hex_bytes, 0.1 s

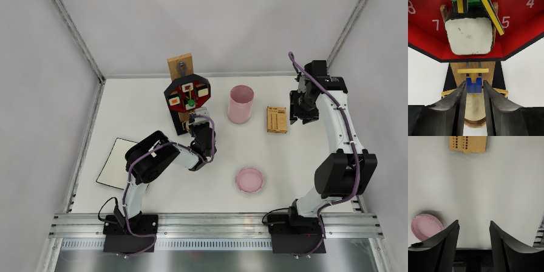R 319 755 489, 2 94 35, 100 -1 -3, 37. L -70 839 563, -33 1 94, 94 1 33, 20. Camera 970, -3 87 49, 100 3 0

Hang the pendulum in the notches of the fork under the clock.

8008008008008008009107FB800818800800800E6E
